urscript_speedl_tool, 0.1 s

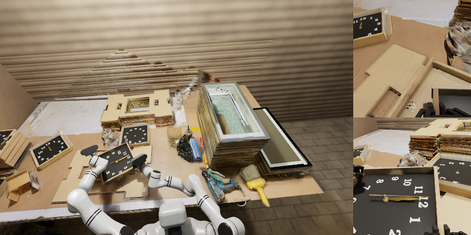R -329 1001 517, -58 56 59, 76 11 64, 12. L -620 1000 528, -49 76 43, 78 16 61, 13. Camera 1131, -2 72 69, 100 3 0

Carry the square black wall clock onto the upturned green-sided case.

speedl(in_tool([0.017, -0.024, 0.032, 0.00, 0.00, 0.00]), a=5) # right
rq_move(255) # right
speedl(in_tool([0.024, -0.017, 0.028, -0.01, 0.03, 0.02]), a=5) # left
rq_move(255) # left
